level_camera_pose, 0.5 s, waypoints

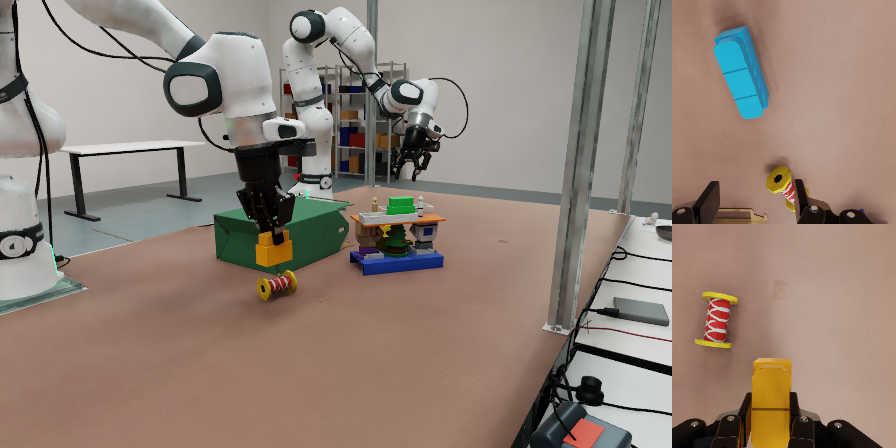R -119 232 846, 12 99 11, 74 -2 -67, 30. L 236 233 1605, -26 89 -37, 83 1 -56, 60. Camera 397, 0 24 97, 100 0 0
R470558461512599511574498433030 L559558651474589463583501444060

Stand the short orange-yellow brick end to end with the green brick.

R483553474512599510564500423000 L562563668482588455592499461060
